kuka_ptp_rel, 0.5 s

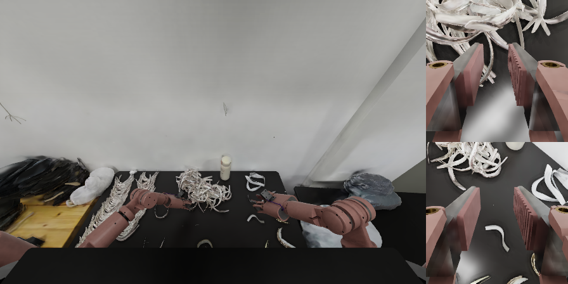R joints -107 101 80 -145 -1 90 -24, 366 -191 278, 55 25 -80, 61 -77 18, 29. L joints -89 -113 106 -85 -9 56 16, 443 122 80, 28 -54 -80, -65 -72 25, 21. Torso joints 270. Base. Camera 56 0 884, 75 0 -66, 0 -100 0

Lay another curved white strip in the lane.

R: GRIP(29.8)
L: PTP_REL {A1 -0.12, A2 -0.04, A3 0.12, A4 0.82, A5 0.29, A6 -1.10, A7 -0.97}
L: GRIP(22.0)
